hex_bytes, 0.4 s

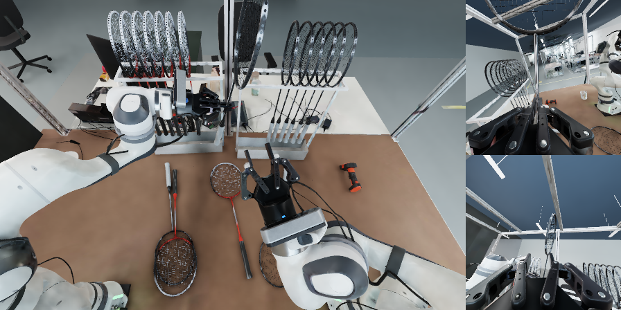R 67 365 272, -33 -55 76, 94 -15 30, 47. L -5 459 524, 98 15 12, 8 24 -97, 8. Camera 1116, 2 81 58, 100 -3 0

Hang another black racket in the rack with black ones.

8077F690781080D8017A88468538E584E8DAAADFFF
